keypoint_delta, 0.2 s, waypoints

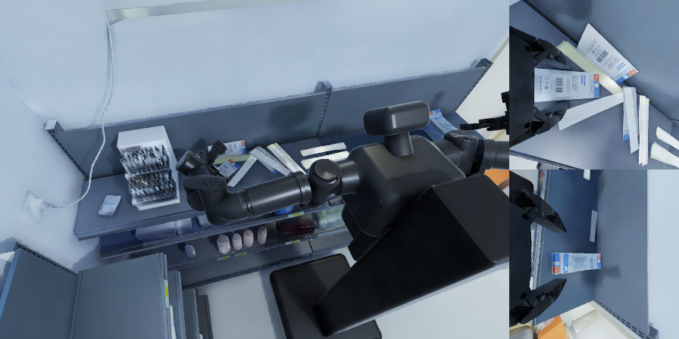R 1005 849 911, -20 72 66, 96 1 29, 103. L -164 1018 744, 26 87 43, 72 12 -68, 85. Camera 1027, 0 80 60, 100 0 0

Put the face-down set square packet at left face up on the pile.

R500500500504500501496500498 L500502500496501503503502497
